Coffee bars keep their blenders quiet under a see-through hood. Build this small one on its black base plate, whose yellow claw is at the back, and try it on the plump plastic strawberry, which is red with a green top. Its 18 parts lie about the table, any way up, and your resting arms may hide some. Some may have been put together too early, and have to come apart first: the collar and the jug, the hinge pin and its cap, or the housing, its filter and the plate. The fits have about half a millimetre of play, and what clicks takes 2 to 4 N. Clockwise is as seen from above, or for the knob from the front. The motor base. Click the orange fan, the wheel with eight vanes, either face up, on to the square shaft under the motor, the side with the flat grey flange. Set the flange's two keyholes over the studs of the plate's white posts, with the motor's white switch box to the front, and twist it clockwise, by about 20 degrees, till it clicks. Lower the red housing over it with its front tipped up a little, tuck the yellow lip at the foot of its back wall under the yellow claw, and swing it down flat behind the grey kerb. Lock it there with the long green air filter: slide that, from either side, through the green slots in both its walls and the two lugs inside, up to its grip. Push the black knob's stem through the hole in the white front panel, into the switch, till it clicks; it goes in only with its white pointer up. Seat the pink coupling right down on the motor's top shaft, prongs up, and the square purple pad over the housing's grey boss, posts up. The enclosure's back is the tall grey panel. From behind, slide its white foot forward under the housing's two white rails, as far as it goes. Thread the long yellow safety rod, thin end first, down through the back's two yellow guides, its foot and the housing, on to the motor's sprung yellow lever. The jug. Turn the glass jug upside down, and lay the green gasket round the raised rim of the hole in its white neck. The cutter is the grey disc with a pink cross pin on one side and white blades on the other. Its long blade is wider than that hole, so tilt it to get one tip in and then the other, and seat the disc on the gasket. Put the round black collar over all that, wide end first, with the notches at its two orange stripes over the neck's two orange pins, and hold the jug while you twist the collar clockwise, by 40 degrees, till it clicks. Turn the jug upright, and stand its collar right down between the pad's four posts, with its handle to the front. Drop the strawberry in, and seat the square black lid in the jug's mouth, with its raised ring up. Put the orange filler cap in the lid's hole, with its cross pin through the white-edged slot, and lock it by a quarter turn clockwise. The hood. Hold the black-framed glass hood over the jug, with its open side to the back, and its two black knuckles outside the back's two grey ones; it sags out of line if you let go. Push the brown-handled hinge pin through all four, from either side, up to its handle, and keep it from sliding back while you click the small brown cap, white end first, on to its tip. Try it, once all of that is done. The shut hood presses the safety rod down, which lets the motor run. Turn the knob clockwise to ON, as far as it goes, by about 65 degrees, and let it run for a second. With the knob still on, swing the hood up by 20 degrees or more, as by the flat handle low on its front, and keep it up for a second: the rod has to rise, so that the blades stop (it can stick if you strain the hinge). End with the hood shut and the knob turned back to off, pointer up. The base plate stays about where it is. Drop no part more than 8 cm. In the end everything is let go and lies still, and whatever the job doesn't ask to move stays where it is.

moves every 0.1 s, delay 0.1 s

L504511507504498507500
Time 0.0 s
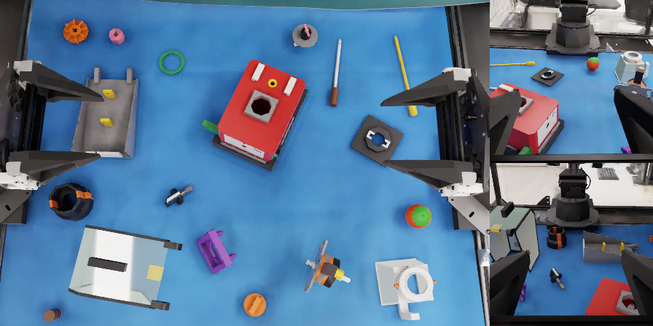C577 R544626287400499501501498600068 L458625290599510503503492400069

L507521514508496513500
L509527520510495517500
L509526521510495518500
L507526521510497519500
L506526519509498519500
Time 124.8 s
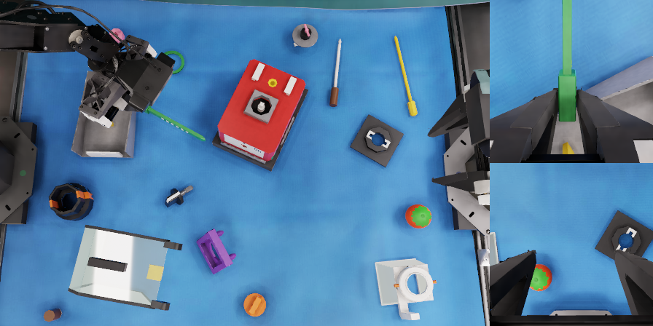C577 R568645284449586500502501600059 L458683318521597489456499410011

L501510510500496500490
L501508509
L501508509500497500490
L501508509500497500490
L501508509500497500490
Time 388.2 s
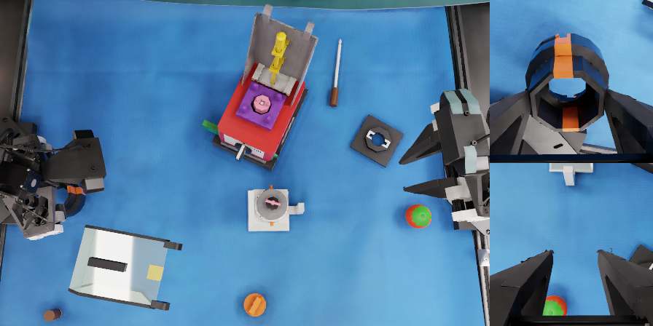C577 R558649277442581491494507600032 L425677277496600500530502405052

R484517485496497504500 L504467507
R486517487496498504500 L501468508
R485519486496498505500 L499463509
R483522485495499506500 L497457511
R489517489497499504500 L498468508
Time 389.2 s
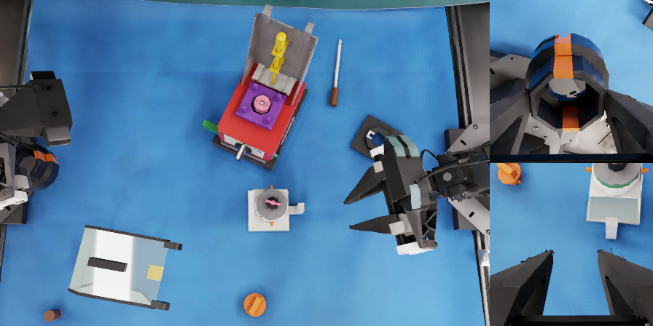C577 R543664265430568480487515598032 L425648284497600500536501407052

R495517499499503505500 L531479498500489499490
R494519498500503506500 L538477496500487499490
R497514499500502505500 L529483497500491499490
R499514502501503505500 L530485496500491499490
R499515505501504506500 L536485496500488499490
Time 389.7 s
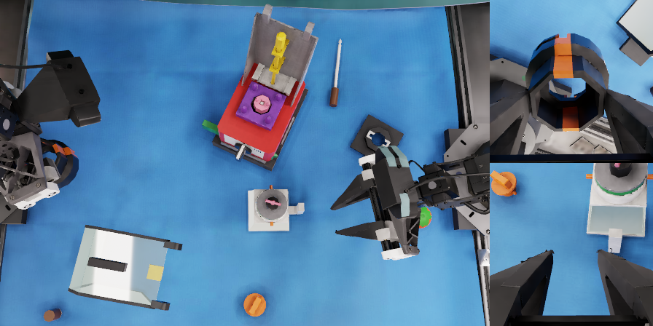C577 R539670264424563482489515598032 L436641283496600499550501413052

R499518506502504507500 L541484495500486499490
R501513504502503505500 L531487497500490499490
R503511506503503505500 L532489497500491498490
R504512509504504506500 L537489496500489498490
R504514513505505507500 L542489495500487498490
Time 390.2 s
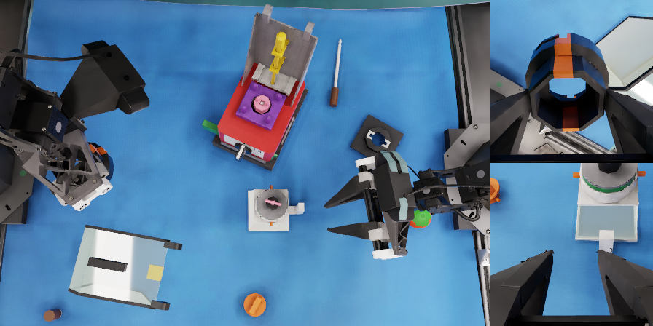C577 R537676266418556488493511599032 L451637281495600499565502424052

R505511510504504505500 L531490496500490498490
R506508510504503504500 L531492496500490498490
R507507511505503504500 L537493496500489497490
R508508512505503504500 L542494495500487497490
R508506509504502503500 L531493497500490497490
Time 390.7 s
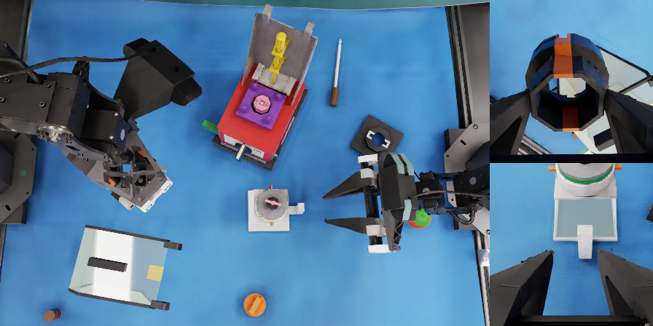C577 R537680270413550496498504600032 L466637279495600498578503437052

R507503506502501501500 L531495497500491497490
R506501503 L536497496500489497490
R506501503 L541499495501487498490
R506501503 L531496497500490497490
R506501502 L530498497500491497490
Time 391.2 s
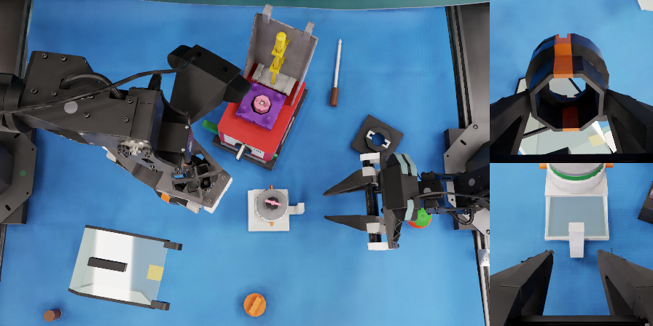C577 R538681272413548498499502600032 L481640277495600498588503452052

R504500501 L534500496500489497490
R502499501 L539503495500487497490
L529499497500490497490
L528501497500490497490
L532503497500488497490
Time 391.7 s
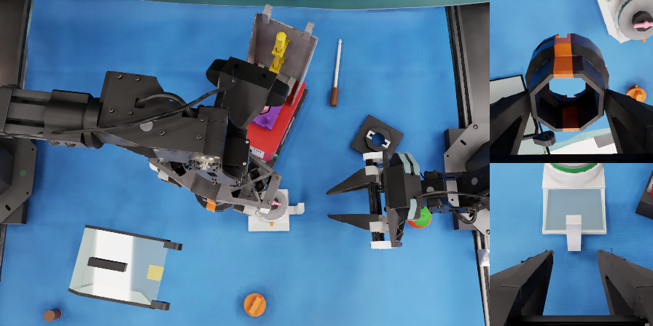C577 R539682272413549499499501600032 L494645275495600498594504467052

L535506496500488497490
L526501498500491497490
L521499498500492496490
L520498498500492496490
L519498498500493496490
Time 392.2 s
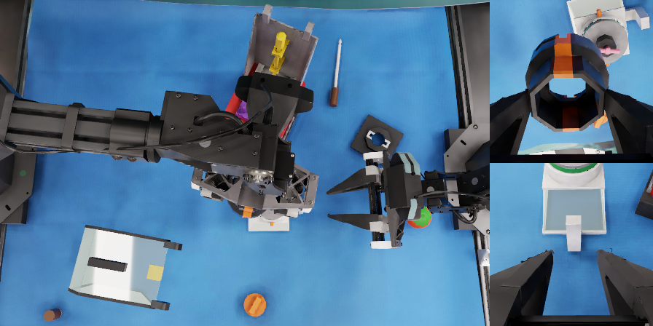C577 R539682272413549499499501600032 L506652273495600498598504483052

L516496498500495496490
L513493499500496496490
L511491499500496496490
L510490499500497496490
L509490499500497496490
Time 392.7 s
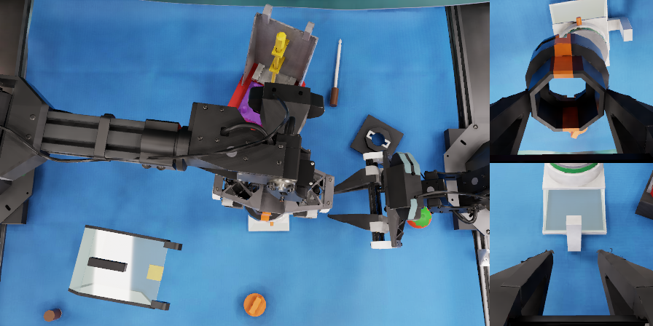C577 R539682272413549499499501600032 L511657272496600498599504491052

L508490499500497496490
L508490499500497496490
L507488499499498496490
L505485499499499496490
L504484500500499496490
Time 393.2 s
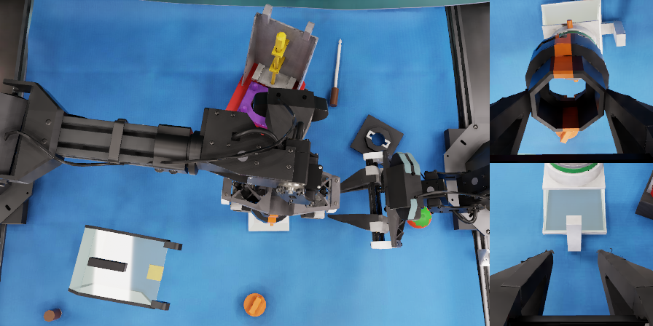C577 R539682272413549498499501600032 L514659272496600498600504494052

L503484501500499496490
L502484501500500496490
L502484501500500496490
L502485501500500497490
L501485501500500497490
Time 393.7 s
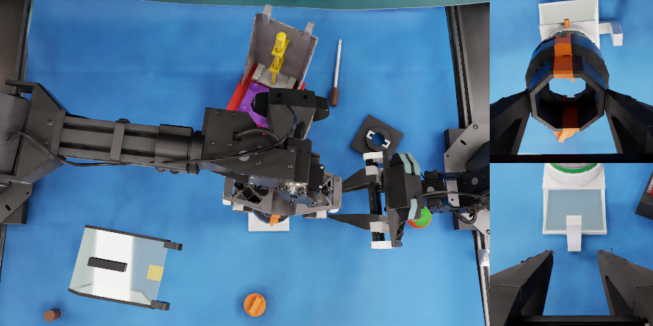C577 R539682272413549498499501600032 L514659272496600498600503495052

L500489500
L500493500
L500497500
hold
hold
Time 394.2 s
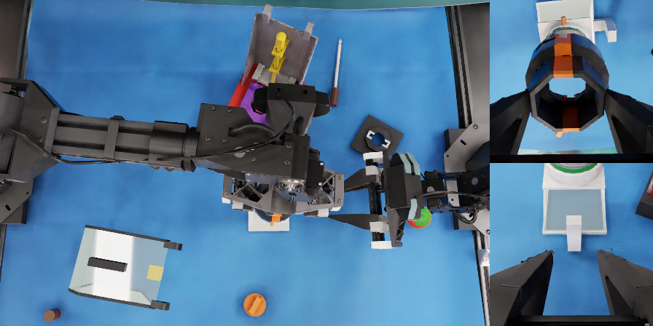C577 R539682272413549498499501600032 L515656272499600498600501495052

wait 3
R491505500
R483510499500501501500
R479510499
R479508500
R482506501
R484505501
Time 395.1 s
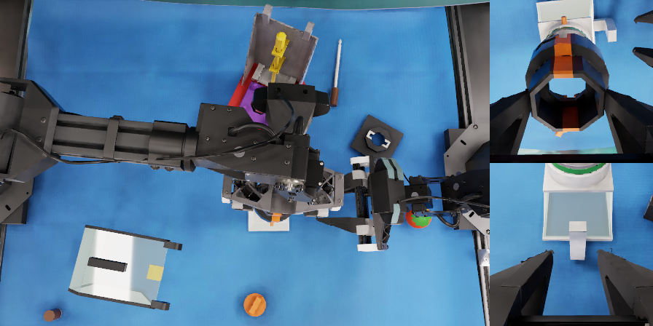C577 R534686271413549498499501600032 L515655272499600498600501495052

R485503501
R489502501
R489501502
R489502502
R488502502
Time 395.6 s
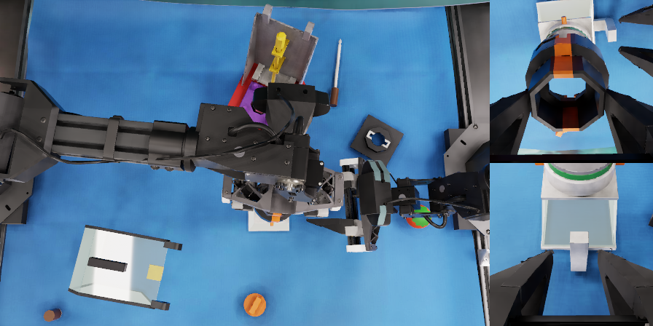C577 R530688271413549498499501600032 L515655272499600498600501495052

R488502501
R491501502
R493499502
R494498502
R495498502
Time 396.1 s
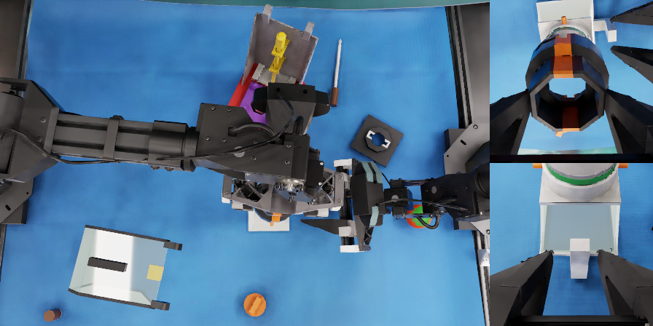C577 R529689271413549498499501600032 L515655272499600498600501495052

R495498502
R495497502
R496499502
R498500501
hold
hold
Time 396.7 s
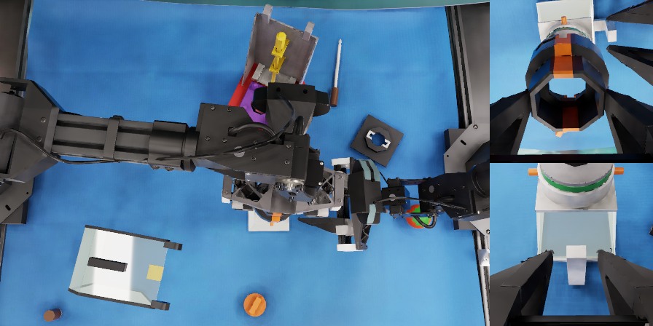C577 R527689271412548499500501600032 L515655272499600498600501495052

hold
R500499500500500500467
R501500500500500499467
R500500500500500500482
R500500500500500500487
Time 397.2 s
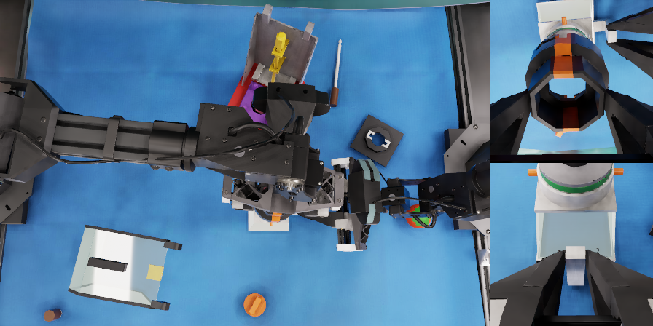C577 R527689271412548499500501600014 L515655272499600498600501495052

R500500500500500500487
R500500500500500500487
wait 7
L500506500
L500512500
L499512500
L498513500
L498512500
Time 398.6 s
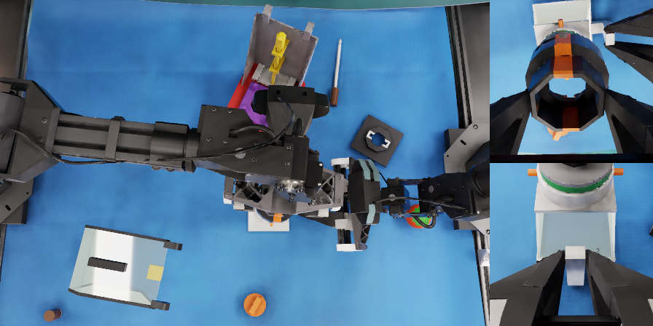C577 R527689271412548499500501600014 L515658272500600498600500495052

L497512500
L497511500
L497511499500501501490
L498511499
L498510499
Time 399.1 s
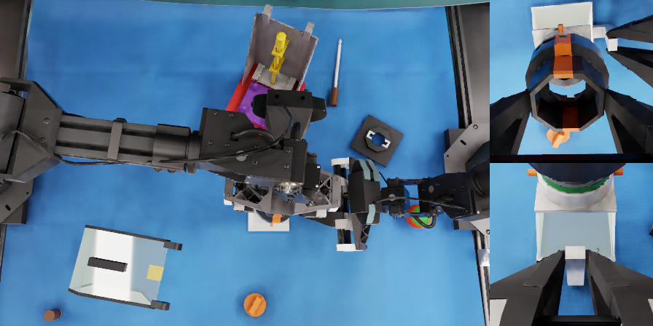C577 R527689271412548499500501600014 L515662272500600497600500495052

L497507499
L497506499
L497504499
L497503499
L497503499
L497503499
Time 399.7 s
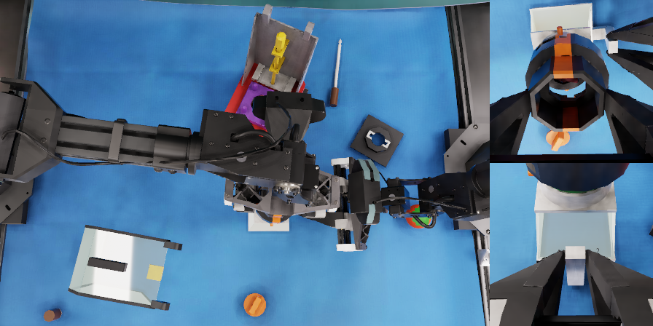C577 R527689271412548499500501600014 L515663272500600497600500495052

L498503498
L499501499
hold
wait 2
L499503499
L500504498499501500490
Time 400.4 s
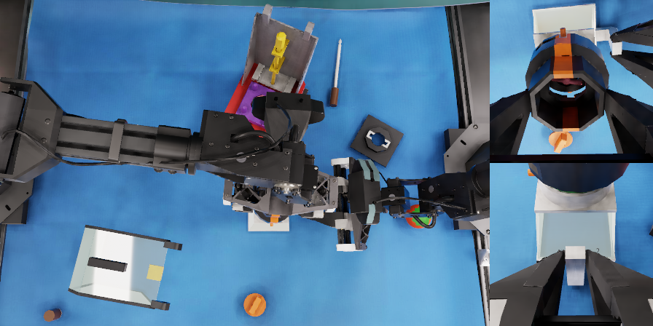C577 R527689271412548499500501600014 L515664272499600498600501495052

L500505499
L500506498
L500505499
L500503499
hold
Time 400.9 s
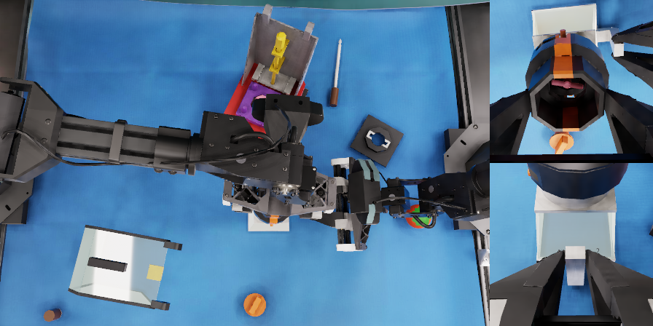C577 R527689271412548499500501600014 L515665272499600497600501494052

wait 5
L499502499
L499503499
L500503500
L500503500
L500504500
L500505500
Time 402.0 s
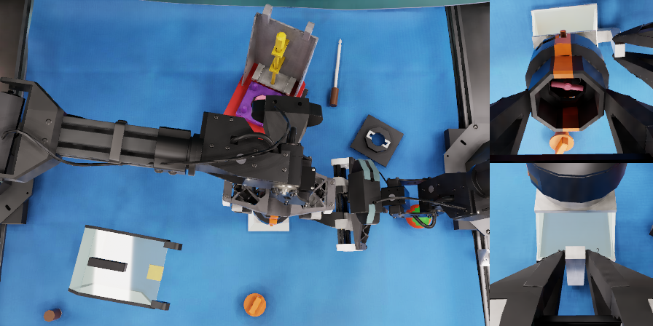C577 R527689271412548499500501600014 L514666272499600497600501494052

L500505499
L500505499
L500506500
L500507500
L500507500
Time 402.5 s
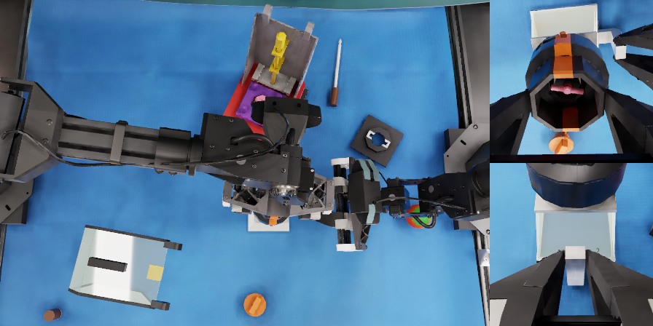C577 R527689271412548499500501600014 L514668272499600497600501494052

L500507500
L500506499
L500505500
L500505500
L500505500
L500505500
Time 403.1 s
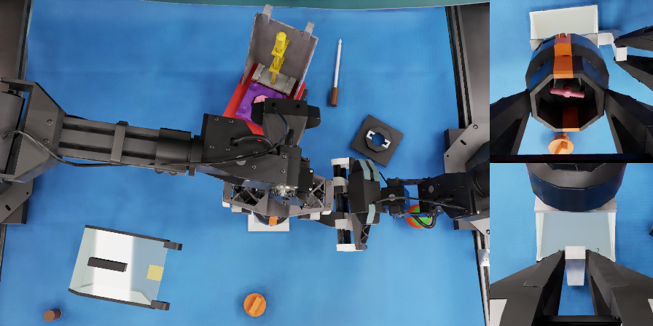C577 R527689271412548499500501600014 L514669272499600496600500494052

L500504500
L500503500
L500502500
L500502500
hold
hold
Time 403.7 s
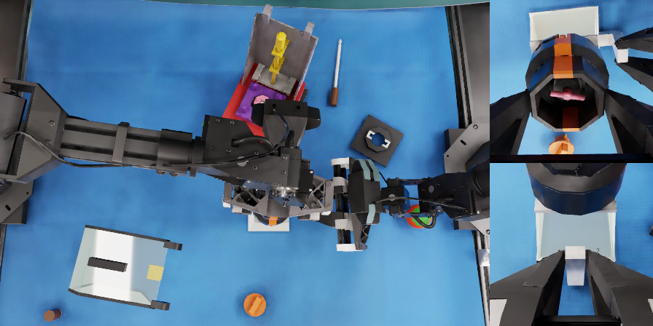C577 R527689271412548499500501600014 L514670272499600497600501494052

hold
L499500500500505500490
L500500500500510500490
L500500501500512500490
L500500500500513500490
L500500500500513500490
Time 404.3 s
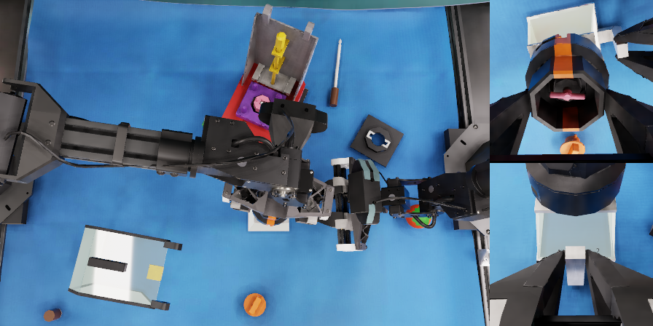C577 R527689271412548499500501600014 L514670272499600497598501482052

L500500499500514500490
L500500500500513500490
L500500500500513500490
L500500500500513500490
L501500500500514500490
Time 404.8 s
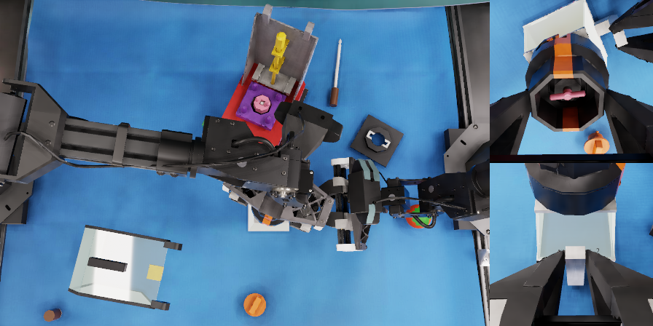C577 R527689271412548499500501600014 L514670272498600497592501461052

L501500500500514500490
L501499500500513500490
L501500500500513500490
L500499500500514500490
L501499500500514500490
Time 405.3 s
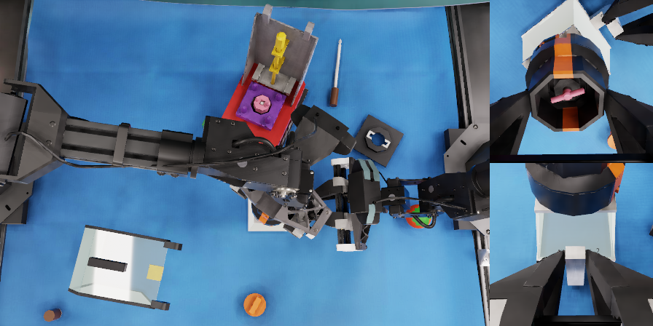C577 R527689271412548499500501600014 L514670272498600498581501441052

L501499500500513500490
L501500500500513500490
L501499500500513500490
L501499499500509500490
L500500500500500500490
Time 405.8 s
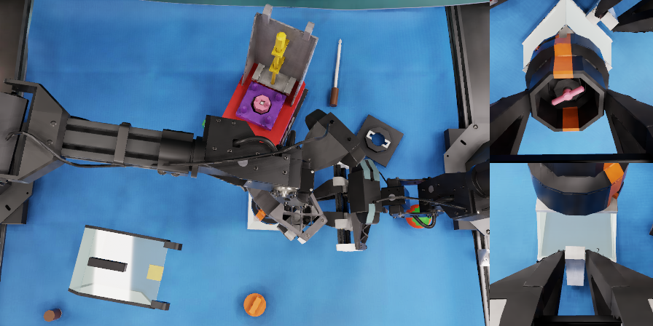C577 R527689271412548499500502600014 L514670273497600499568501427052

L500500500500500500490
hold
hold
L500500500500500500514
L500500500500500500512
L500500500500500500510
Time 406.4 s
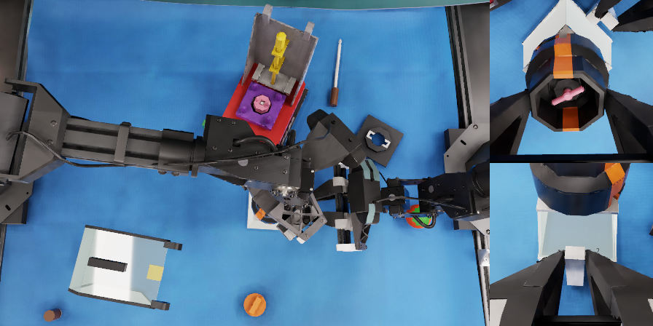C577 R527689271412548499500502600014 L514670273497600499568501426057

hold
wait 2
L500482500
L500464500
L502458500
L503461500
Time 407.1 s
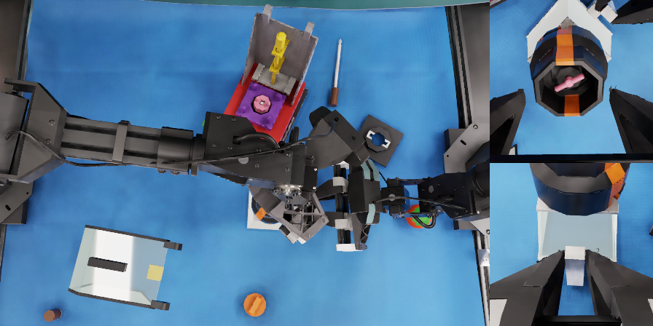C577 R527689271412548499500502600014 L514664273495600499567503426062

L502474501
L502487502
L502494502
L502495501
L502495501
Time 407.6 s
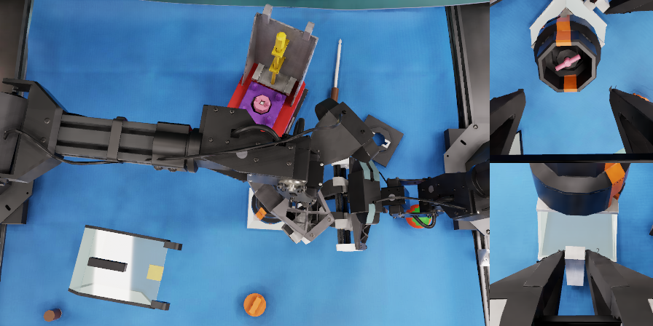C577 R527689271412548499500502600014 L514657272496600499567502425062

L502495501
L502495501
L501497500
L500497501
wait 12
L489490504500504497500
L479480507500507494500
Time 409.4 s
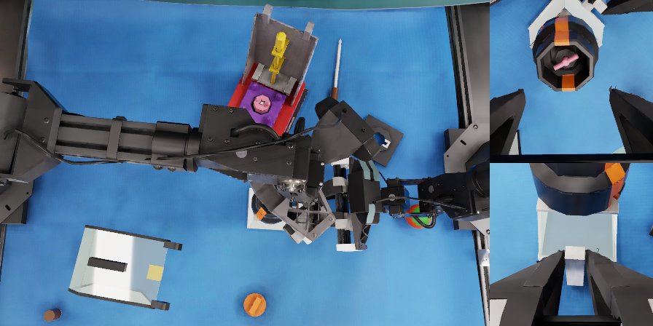C577 R527688271412548499500501600014 L514656272497600499567501426062

L472476509500509492500
R498491495500498499490 L468481510501509493500
R495482491500497498490 L464488510502509494500
R493475488500495497490 L462491510502509494500
R493478490499497499490 L475498506501506497500
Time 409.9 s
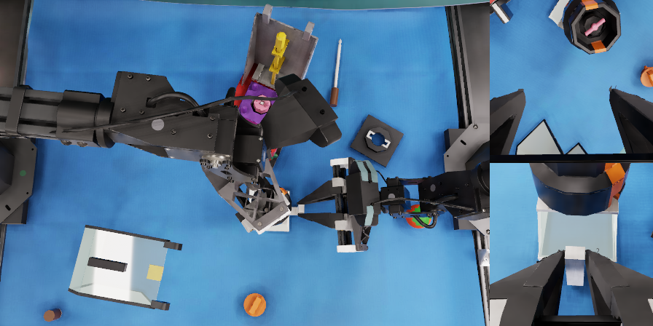C577 R527686270414551498497500600014 L501644276510600499556494418062

R490482484499494498490 L474502506501507497500
R487483477500491497490 L468506508502508497500
R484481471501488496490 L462503509503509495500
R487483477501491498490 L473506506502507497500
R489481477501490498490 L472508506502507498500
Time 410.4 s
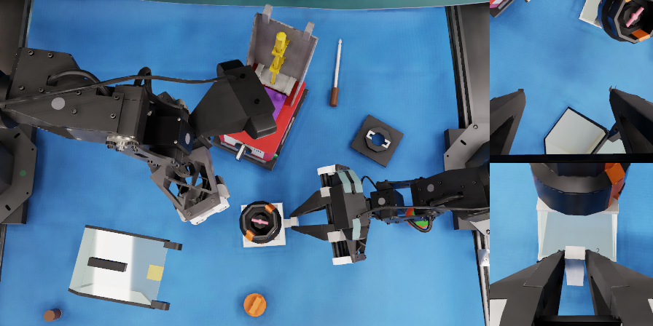C577 R523681264419558490487499599014 L488640279520598499546490412062

R490479476502488497490 L467509506503508497500
R488475473503487496490 L462506508503509496500
R491479479502491498490 L473508506502507498500
R493476480502491499490 L473510505503507499500
R494472480502490498490 L469509506504508498500
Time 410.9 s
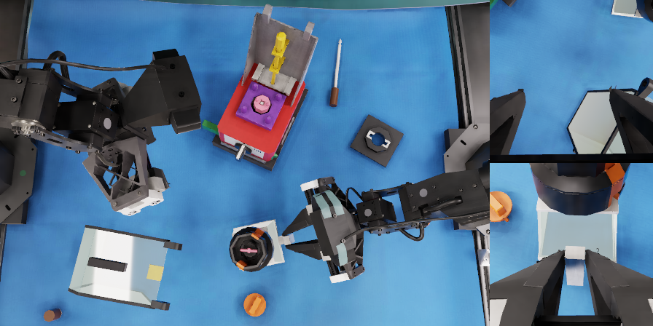C577 R520677257426565481472496596014 L474637281529596499535489407062

R493469478503488497490 L463507506504509497500
R494474482502491499490 L474509504503507499500
R496472484503491499490 L474513504503507499500
R498468484504490498490 L469516505504508499500
R498464484505489498490 L463515507505510497500
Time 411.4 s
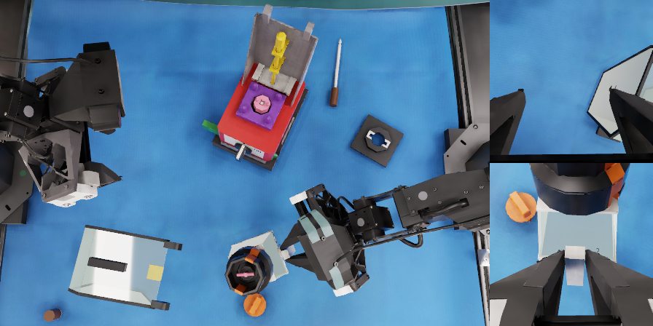C577 R519670252435572476458492590014 L459634283538593499523490403062

R498470486503491500490 L475515505504507499500
R501466489504491499490 L476519505504507499500
R503461490506489498490 L472523505505508499500
R503458490507489499490 L471523505505508499500
R507456493508489498490 L478524504505507500500
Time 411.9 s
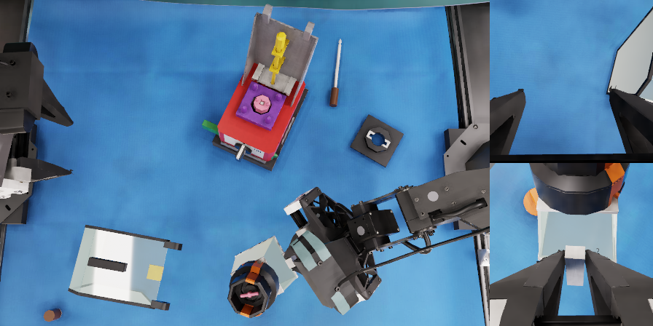C577 R520660249444579474444487582014 L444636286548588499510494401062

R510452495509489497490 L484522503504506501500
R509454497508490498490 L489522502504504502500
R512454500507491499490 L495518501502502504500
R514453503508491498490 L500516500502502505500
R517451505509491498490 L502515499501502506500
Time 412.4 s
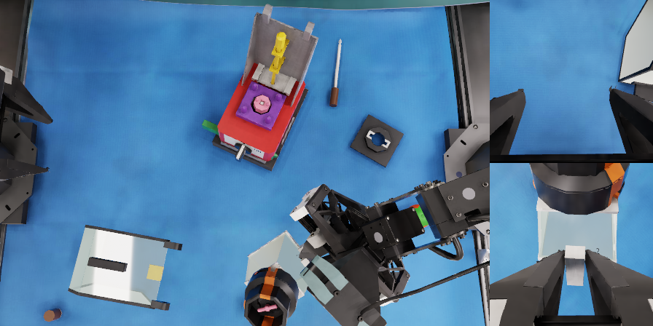C577 R525645251454586479431481570014 L437639287553585500504497400062

R512462501505494499490 L503515499501501506500
R513465504507494498490 L503514499501500506500
R516463510510493497490 L503514499501500506500
R514466509509494498490 L503511499501501505500
R506480509511494496490 L502507499
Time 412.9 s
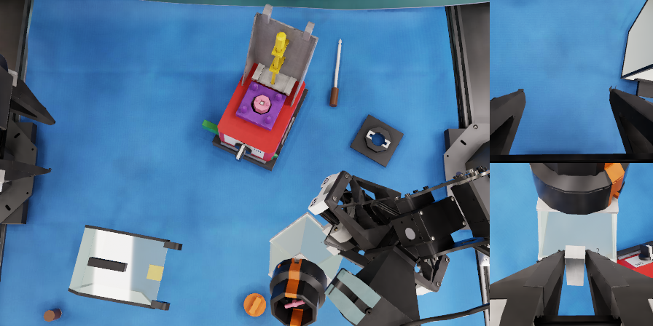C577 R531632256463592488423476559014 L438641287550587501504499400062

R498494509514492494490 L501504499
R490512509516491492490
R484524508516491491490
R488517503510494494490
R487518504510495494490
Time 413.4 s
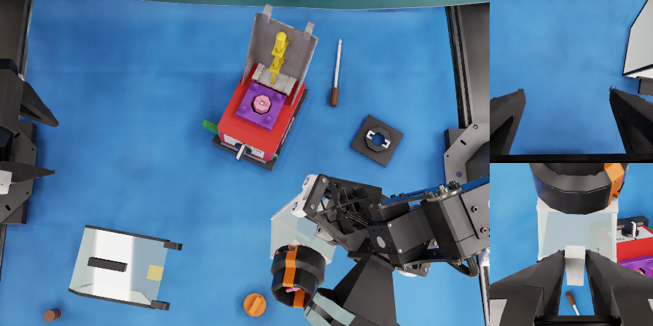C577 R529636261475597505413475543014 L438642287548588501503499400062

R485522506512493493490
R488518505510495494490
R489519505510494493490
R487523508512492492490
R490517506509494494490
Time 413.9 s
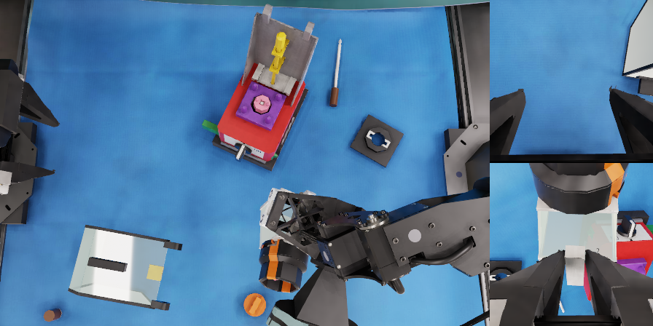C577 R523646265486597519407480530014 L438642287548588501503499400062

R490518507510494493490
R488522509512493492490
R491517507509495494490
R492517507509494493490
R491518508510493492490
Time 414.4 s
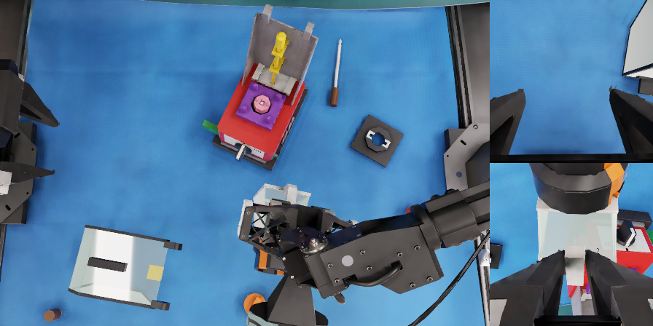C577 R519657269496594533402489517014 L438642287548588501503499400062

R493516507509494493490
R494513507508495494490
R495510507507496495490
R496508506506496495490
R497505504505497496490
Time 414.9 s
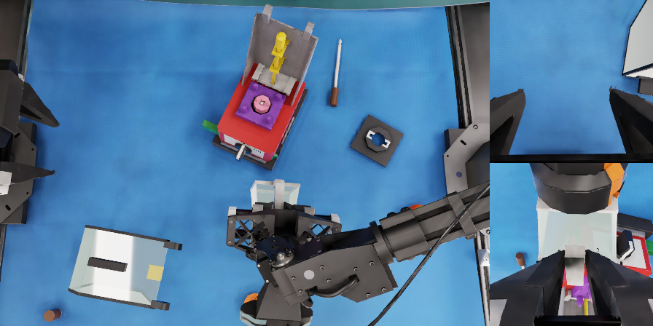C577 R517666272503590544400500507014 L438642287548588501503499400062

R497501503504498498490
R497500503503499498490
R497500503503498498490
R497500503503498498490
R498500504503499498490
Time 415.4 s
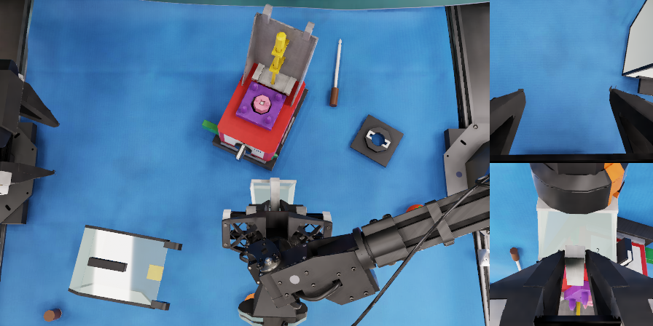C577 R516670273506587549400505503014 L438642287548588501503499400062

R498499503503499499490
R498497503
R499494502
R499494501
R499493501
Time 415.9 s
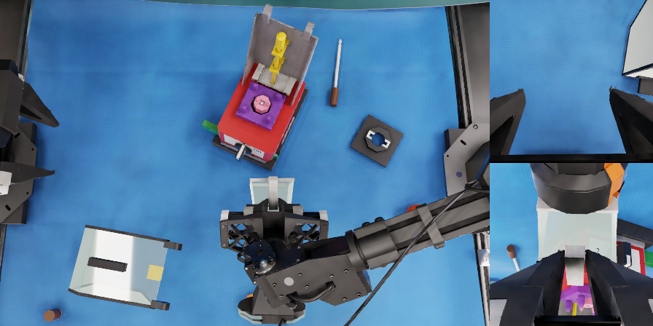C577 R515672274507586551400507502014 L438642287548588501503499400062

R499493501
R499493501
R499494501
R499495500
R499496500
R500497500
R500497500
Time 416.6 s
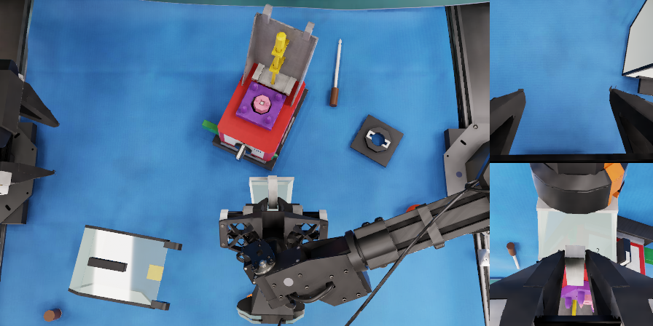C577 R515671274507585552400507502014 L438642287548588501503499400062

R500497500
R500497500
R500498500
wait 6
R500504500
R500508500499500500490
R500508500
